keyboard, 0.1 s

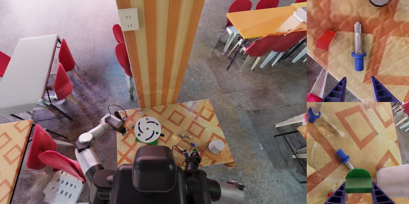R 317 1194 181, 33 55 76, 77 -62 12, 33. L -312 1246 365, 5 100 1, 89 -4 -46, 37. Camera 1314, -2 88 48, 100 2 0

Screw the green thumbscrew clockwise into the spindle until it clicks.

R> d1 r2 w5 k1 l1 x33
